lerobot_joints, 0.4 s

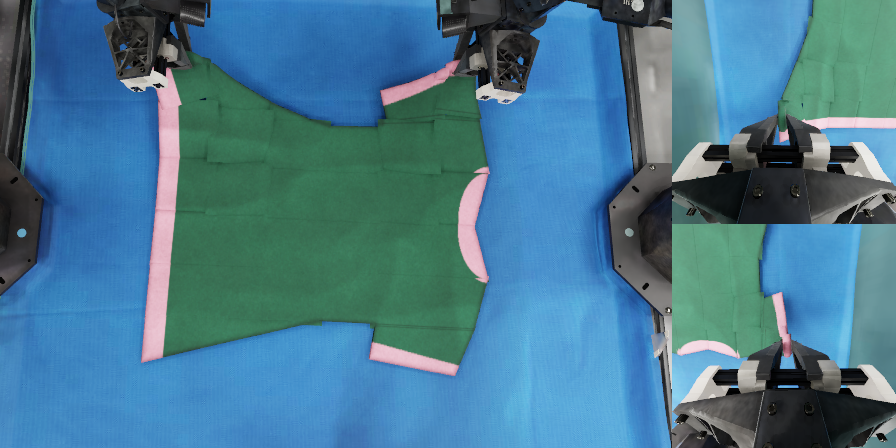R joints -42 2 34 20 39 -58, 216 -169 86, 2 35 -94, 100 1 3, 10. L joints 47 1 36 -25 41 65, 220 188 87, -1 -37 -93, -100 1 1, 11. Camera -156 13 792, 22 -3 -98, 1 -100 3
{"right_j1.pos": -42.2, "right_j2.pos": 1.6, "right_j3.pos": 34.4, "right_j4.pos": 20.5, "right_j5.pos": 39.2, "right_j6.pos": -57.8, "right_grip.pos": 16, "left_j1.pos": 47.2, "left_j2.pos": 0.6, "left_j3.pos": 36.3, "left_j4.pos": -24.9, "left_j5.pos": 41.5, "left_j6.pos": 64.7, "left_grip.pos": 16}

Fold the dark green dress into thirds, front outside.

{"right_j1.pos": -42.9, "right_j2.pos": 1.8, "right_j3.pos": 34.8, "right_j4.pos": 21.1, "right_j5.pos": 39.3, "right_j6.pos": -58.1, "right_grip.pos": 0, "left_j1.pos": 47.6, "left_j2.pos": 0.5, "left_j3.pos": 36.8, "left_j4.pos": -25.4, "left_j5.pos": 41.6, "left_j6.pos": 64.9, "left_grip.pos": 0}
